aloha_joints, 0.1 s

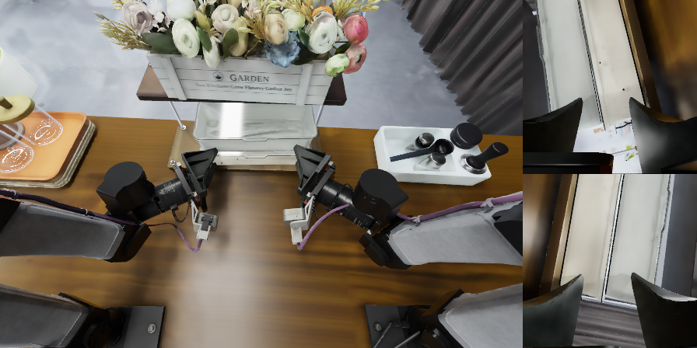R joints 32 100 18 71 -19 -98, 332 -80 105, 62 77 -17, 4 18 98, 60. L joints -18 99 17 68 38 104, 333 117 95, 52 -83 -19, -3 21 -98, 60. Camera 63 4 546, 46 0 -89, 0 -100 0
[-0.317, 1.732, 0.291, 1.194, 0.672, 1.810, 0.69, 0.554, 1.743, 0.319, 1.246, -0.336, -1.718, 0.69]

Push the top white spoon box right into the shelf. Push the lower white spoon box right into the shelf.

[-0.308, 1.757, 0.347, 1.185, 0.679, 1.811, 0.69, 0.538, 1.784, 0.370, 1.228, -0.374, -1.746, 0.70]
